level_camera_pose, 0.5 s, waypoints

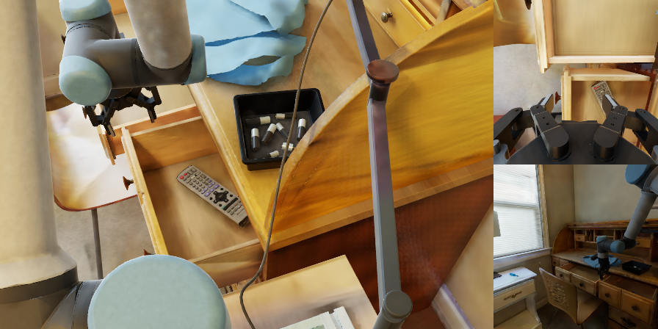R -232 847 755, 10 100 0, 93 -9 36, 73. Camera 854, 0 79 61, 100 0 0
R442712439510600500593491536073

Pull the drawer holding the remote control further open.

R463723426501600495593500536075
